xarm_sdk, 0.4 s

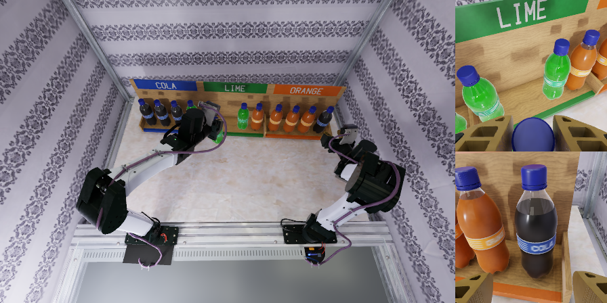R 396 -448 120, 97 12 -19, 12 -99 -4, 58. L 401 53 217, 80 -44 -41, -48 -88 -1, 28. Camera -104 1 848, 49 1 -87, 0 -100 -1
right.set_servo_cartesian([396.3, -448.0, 120.2, -167.2, -78.6, -5.9])
right.set_gripper_position(516)
left.set_servo_cartesian([400.9, 53.1, 216.7, -179.1, -65.7, -29.6])
left.set_gripper_position(252)

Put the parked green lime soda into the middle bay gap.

right.set_servo_cartesian([423.2, -452.5, 134.9, -176.3, -81.5, 3.6])
right.set_gripper_position(524)
left.set_servo_cartesian([459.5, 23.5, 240.2, -183.2, -68.0, -17.1])
left.set_gripper_position(0)
